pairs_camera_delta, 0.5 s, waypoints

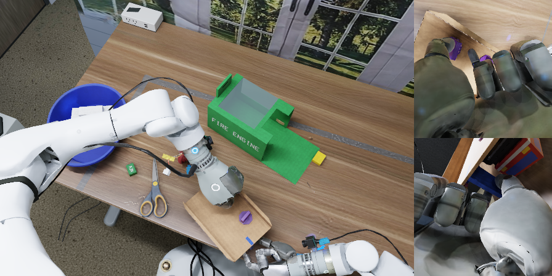R 113 285 968, -69 -58 44, 72 -63 29, 7, tips -50 -153 229, -49 -168 230, -23 -142 136, -2 -144 133, 17 -151 126. L 51 135 949, 41 2 91, 66 68 -32, 26, tips -78 145 219, -78 181 220, -45 148 126, -24 150 123, -4 157 116. Camera 1034, 0 -46 -89

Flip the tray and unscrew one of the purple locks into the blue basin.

R: grip=-7 thumb thumb_x=+0 thumb_y=+1 thumb_z=+0 index index_x=+0 index_y=+0 index_z=+0 | L: position x=-7 y=+13 z=+12 rotation rx=-1.0 ry=-0.9 rz=-1.2 grip=-1 index index_x=+0 index_y=+0 index_z=+0 little little_x=+0 little_y=+0 little_z=+0
